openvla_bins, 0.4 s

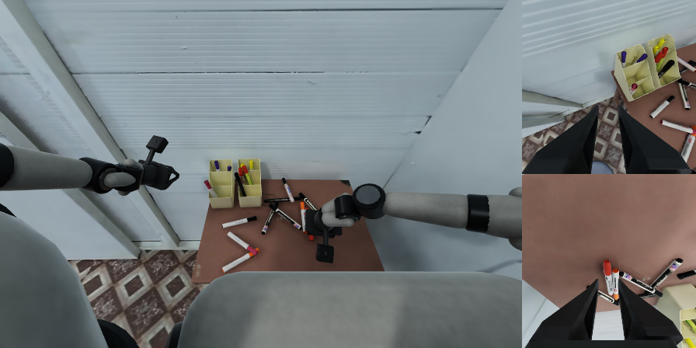R 176 187 643, -4 56 83, -99 -14 5, 30. L -287 3 643, 25 2 97, 93 25 -25, 29. Base. Camera 665, 0 -70 -72

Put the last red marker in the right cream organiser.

129 131 135 133 127 113 87 128 128 128 128 128 128 84 128 128 128
